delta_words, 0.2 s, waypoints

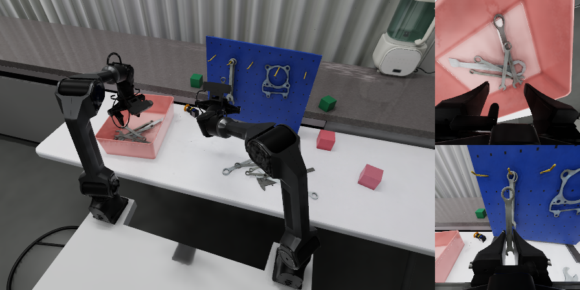R 16 538 761, 21 26 94, 97 2 -22, 11. L -359 651 788, -13 99 5, -64 -5 -77, 70. Camera 765, 0 72 70, 100 0 0

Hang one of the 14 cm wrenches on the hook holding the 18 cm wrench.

R right 2 up 29 away 30 tipaway 5 cw 7 tipright 2 close 11 L right 0 tipaway 0
